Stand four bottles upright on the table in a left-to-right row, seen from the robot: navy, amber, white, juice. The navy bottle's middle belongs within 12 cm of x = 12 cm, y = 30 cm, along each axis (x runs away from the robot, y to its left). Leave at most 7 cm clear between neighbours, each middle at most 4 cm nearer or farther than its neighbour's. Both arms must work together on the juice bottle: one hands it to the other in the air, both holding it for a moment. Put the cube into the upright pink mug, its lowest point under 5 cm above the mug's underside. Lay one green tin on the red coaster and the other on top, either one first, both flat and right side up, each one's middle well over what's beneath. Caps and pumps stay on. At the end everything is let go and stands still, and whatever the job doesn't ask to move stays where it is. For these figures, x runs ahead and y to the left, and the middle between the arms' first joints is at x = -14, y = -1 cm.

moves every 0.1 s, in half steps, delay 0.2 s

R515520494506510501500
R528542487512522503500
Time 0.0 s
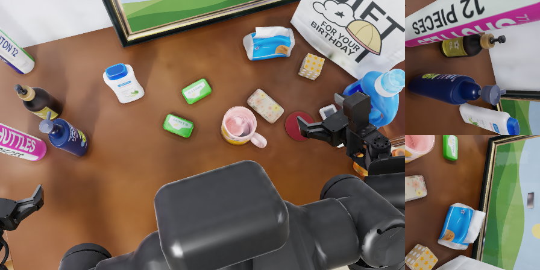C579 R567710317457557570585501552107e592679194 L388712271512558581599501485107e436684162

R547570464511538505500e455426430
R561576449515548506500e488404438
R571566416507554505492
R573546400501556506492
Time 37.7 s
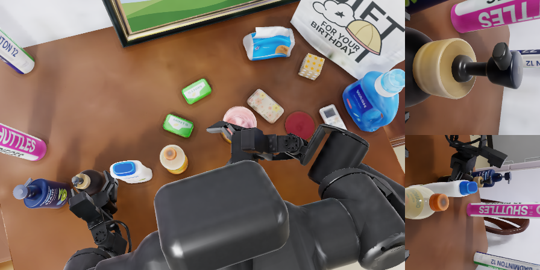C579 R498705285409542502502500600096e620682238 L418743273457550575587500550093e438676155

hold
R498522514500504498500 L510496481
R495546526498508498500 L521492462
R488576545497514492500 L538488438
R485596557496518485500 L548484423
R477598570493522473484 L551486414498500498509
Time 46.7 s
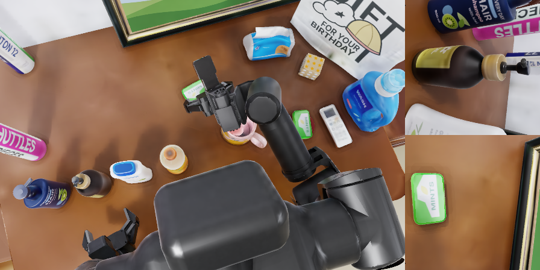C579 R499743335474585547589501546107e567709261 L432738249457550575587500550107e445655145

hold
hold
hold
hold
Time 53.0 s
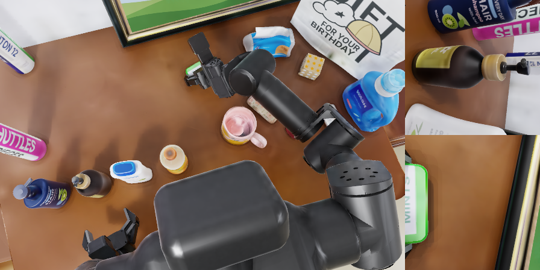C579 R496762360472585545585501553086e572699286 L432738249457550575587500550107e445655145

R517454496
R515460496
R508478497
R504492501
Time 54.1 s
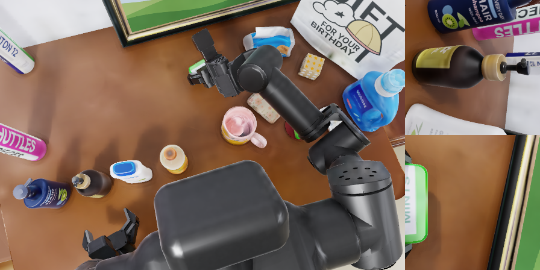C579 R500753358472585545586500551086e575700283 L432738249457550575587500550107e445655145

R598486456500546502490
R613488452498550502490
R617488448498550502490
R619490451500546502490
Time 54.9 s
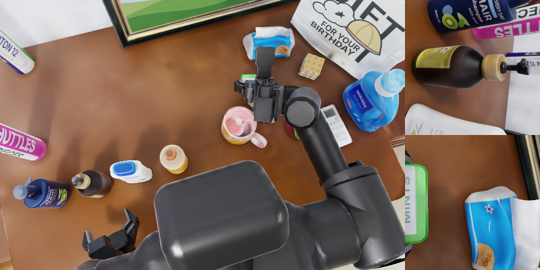C579 R538748344501585553600500498086e585707252 L432738249457550575587500550107e445655145

R602512414500546500490
R598512410498546500490e514466389
R594512411498546500490e515460399
R572520428498536498490
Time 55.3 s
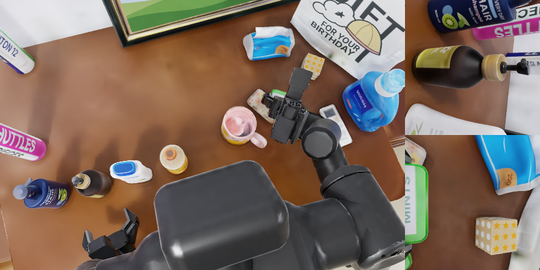C579 R562749328519584550593501463086e589703228 L432738249457550575587500550107e445655145

R551528444498526498490
R524532473500512502490e515482478
R509534489e526488501
R499522496498498500520
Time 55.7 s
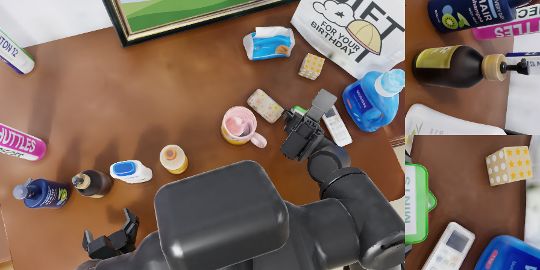C579 R575753316531584544582500443086e590697215 L432738249457550575587500550107e445655145

R497510496498500500520
R498504498500500500518
R500502498500500500506
R498502498
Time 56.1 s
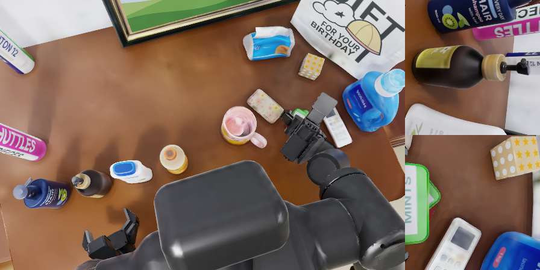C579 R576756316531584544582500443101e593696214 L432738249457550575587500550107e445655145

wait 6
R495480495
R491460489
R496438518502496500500
R504428547502492498500e536506549
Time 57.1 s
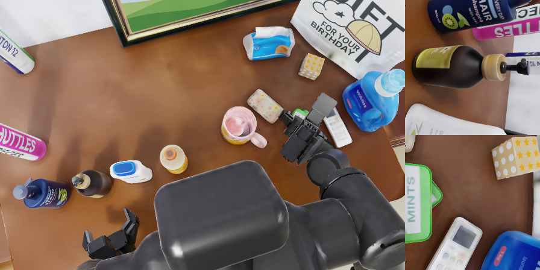C579 R575754314531585543582500443105e593696215 L432738249457550575587500550107e445655145

R518434593506486497489e543514588
R526452616506482497489
R534460625506484497484
R532458627506484497490
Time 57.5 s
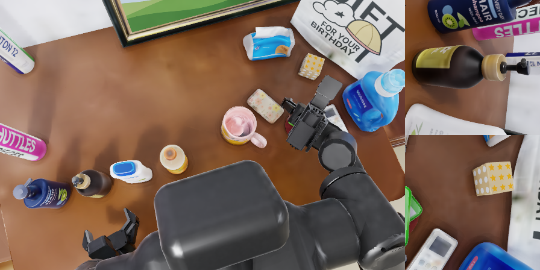C579 R575743325527585545586500450099e599697225 L432738249457550575587500550107e445655145

R528462612506486497490
R524466598506488497494
R515476569504490499494
R510482548502494500500
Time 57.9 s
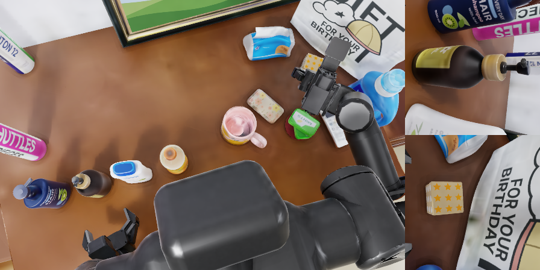C579 R580737347523583551591500460085e605697245 L432738249457550575587500550107e445655145

R505492523
R503496510
hold
hold
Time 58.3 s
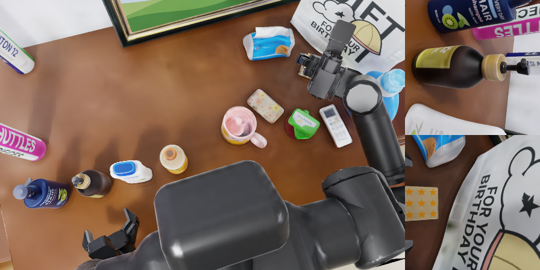C579 R582734355521583552593500463080e607695253 L432738249457550575587500550107e445655145

hold
R505520511
R508542517
R513564528500498498500
R515572538
R514558532
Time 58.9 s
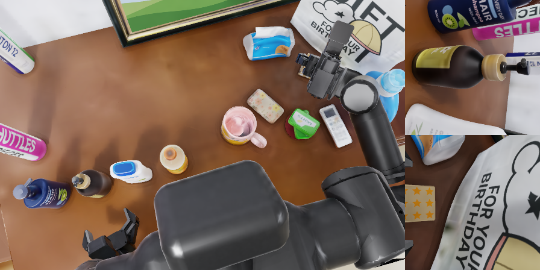C579 R583740357521582553593500464080e606696254 L432738249457550575587500550107e445655145

R511540524
R504518513500502500460
R501506504500502500460
R500498502500500500460
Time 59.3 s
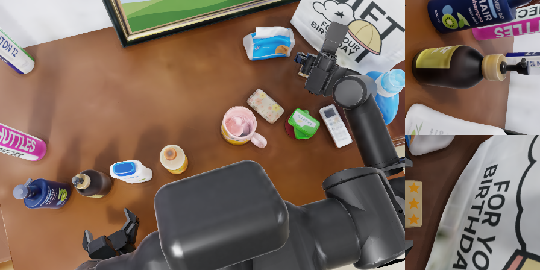C579 R586750363521582553593500464075e605696258 L432738249457550575587500550107e445655145

R500500500500500500460
R500500500500500500460
R500500500500500500460
R495480495
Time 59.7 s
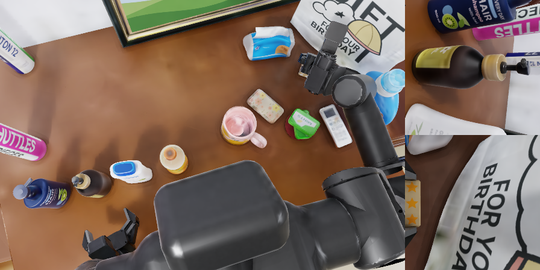C579 R586750363521582553593500464055e604696258 L432738249457550575587500550107e445655145

R487460490
R487452492
R489458493
R495476495
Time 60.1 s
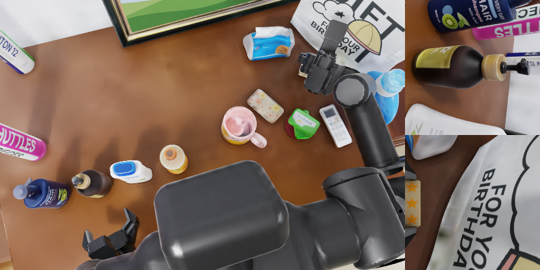C579 R584746362521583552593499464055e605696258 L432738249457550575587500550107e445655145

R498490500
hold
hold
R482490480500488500490
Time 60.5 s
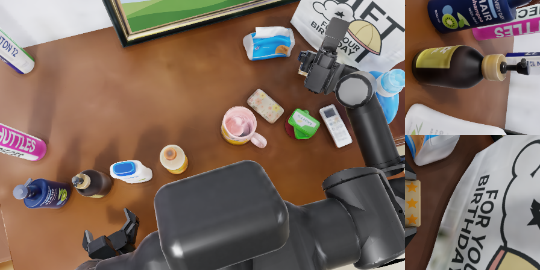C579 R583742361521582553593500464055e605696257 L432738249457550575587500550107e445655145

R465480457498476502490
R442466430496462499490
R430458415496452499490
R419454405494446499490
R419452405492446497490
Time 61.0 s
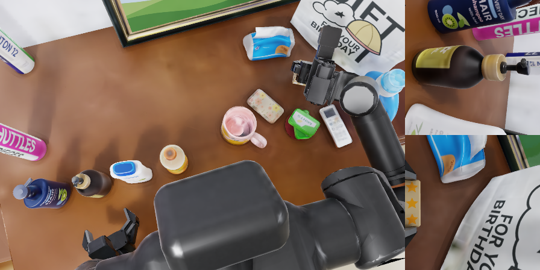C579 R576738353512584554598500479055e609694253 L432738249457550575587500550107e445655145

R413448408492446497490
R411448410490446497490
R411456408494442499490
R411460408502442500490
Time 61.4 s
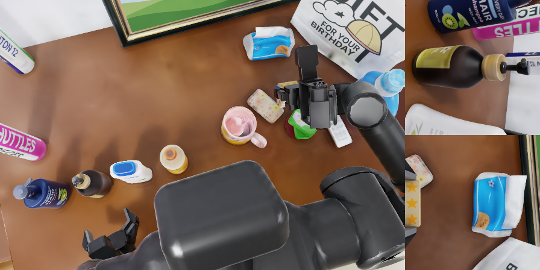C579 R556727331489587548598500522055e617686251 L432738249457550575587500550107e445655145

R417470405507444505490
R423478406513446510490e506498470
R448488431511464507490e508494467
R466492447507476505490
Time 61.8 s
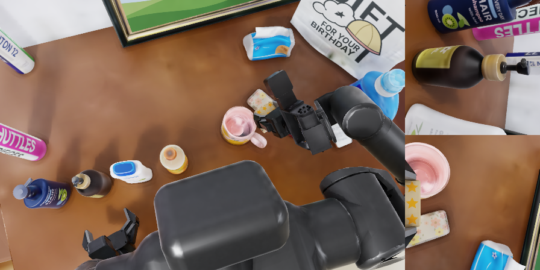C579 R538720313469586542581500559055e620682254 L432738249457550575587500550107e445655145

R485498474504488502490
R495498489e506492497
Re507490505
hold
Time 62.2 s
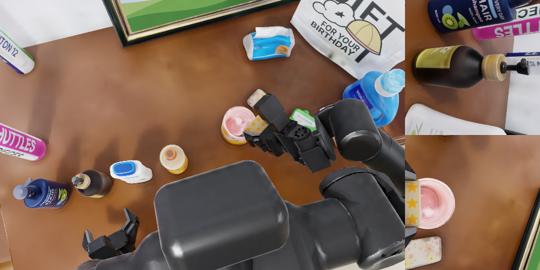C579 R532719304460583540571500570055e620682249 L432738249457550575587500550107e445655145

hold
hold
R484502518
R467504534
R453510551
